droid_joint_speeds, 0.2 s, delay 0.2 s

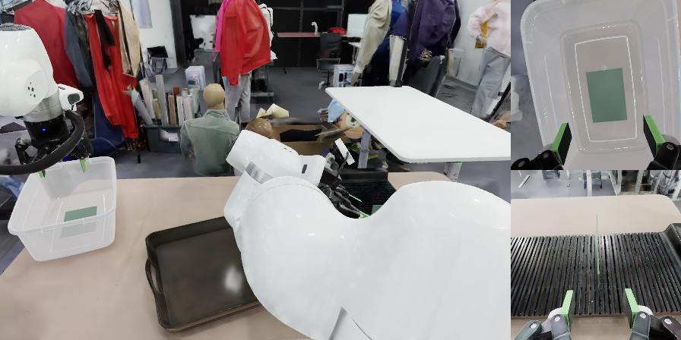R joints -80 -72 100 -104 15 98 103, 496 -238 87, 1 -86 -51, -100 -1 0, 62. L joints 4 1 2 -122 5 137 -15, 599 477 153, 23 8 -97, 33 -94 0, 87. Camera -135 33 533, 89 -3 -46, -4 -100 0

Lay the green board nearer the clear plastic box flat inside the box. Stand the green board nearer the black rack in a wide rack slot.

[-0.01, 0.03, -0.03, 0.12, -0.04, -0.11, -0.01, 0.29, 0.00, 0.00, 0.00, 0.00, 0.00, 0.00, 0.00, 0.00]
